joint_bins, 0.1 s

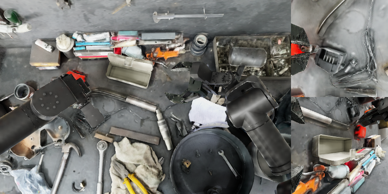R joints -23 -29 31 -96 -6 33 51, 490 -35 82, 25 75 -62, 95 -32 0, 87. L joints -72 57 -98 -99 -35 -1 -65, 471 289 43, 22 15 -97, -57 82 0, 14. Camera 231 50 990, 22 -1 -98, -4 -100 0

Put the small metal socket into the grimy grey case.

128 128 128 128 128 128 128 235 127 130 129 124 129 128 124 0
